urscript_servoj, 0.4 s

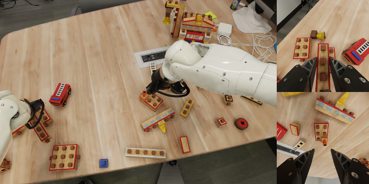R joints 12 -43 -30 -84 -85 -47 -7, 536 -194 144, 30 23 -93, -59 81 1, 45. L joints 46 -50 -46 -79 -110 34 73, 559 323 82, 43 24 -87, 48 -88 0, 31. Camera 171 -46 744, 50 -12 -86, -24 -97 0
servoj([0.2170, -0.7454, -0.5323, -1.4714, -1.4873, -0.8198, -0.1194]) # right
rq_move(129) # right
servoj([0.7961, -0.8716, -0.8089, -1.3717, -1.9217, 0.5985, 1.2733]) # left
rq_move(166) # left

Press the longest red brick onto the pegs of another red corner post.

servoj([0.8028, -0.8753, -0.8040, -1.3545, -1.9084, 0.5947, 1.2489]) # left
rq_move(255) # left
